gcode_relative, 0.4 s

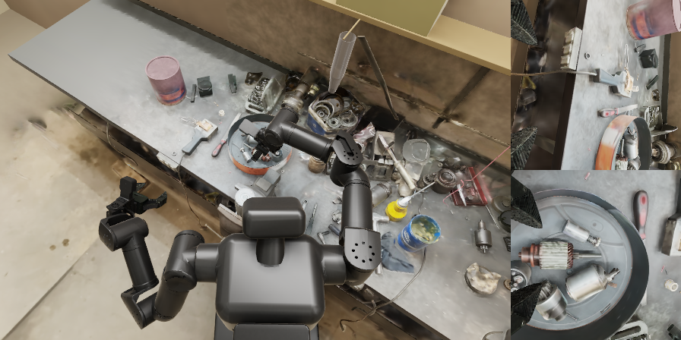R 580 27 114, 42 15 -90, 77 -58 26, 72. L 379 448 142, 76 -30 -58, -37 -93 -2, 95. Camera -191 18 1293, 49 2 -87, 1 -100 -2

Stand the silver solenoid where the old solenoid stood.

T1 G91 G1 X-74.6 Y-60.6 Z6.9 A-0.1 B6.0 C11.7 S75.7
